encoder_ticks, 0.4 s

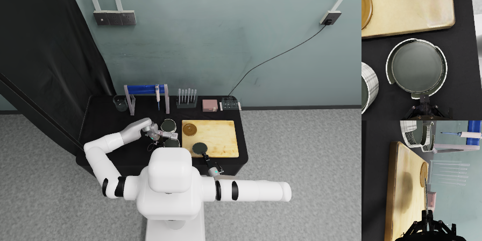R joints 6 77 -81 -126 -30 41 -39, 294 -195 88, 89 36 -29, 27 12 96, 4. L joints -65 40 87 -98 -13 47 -54, 367 82 44, -1 -28 -96, -100 5 -1, 0. Camera -153 -29 1329, 49 -1 -87, 2 -100 2
2117,2926,1130,616,1711,2510,1608,4,1305,2501,3033,934,1904,2584,1428,0

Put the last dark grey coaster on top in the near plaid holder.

2300,2848,1151,665,1553,2246,1893,0,1305,2501,3033,934,1904,2584,1428,0
